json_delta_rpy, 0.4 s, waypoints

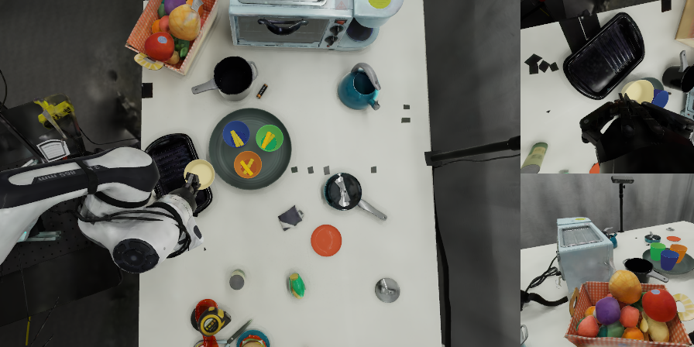R 501 -107 122, 20 31 -93, 55 75 36, 6. Camera 657 -183 938, 3 7 -100, 95 -32 0

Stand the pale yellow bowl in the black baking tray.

{"arm": {"position": {"x": -62.2, "y": 18.6, "z": -36.0}, "rotation": {"roll": -1.5, "pitch": -0.7, "yaw": 7.5}, "grip": 0.00}}
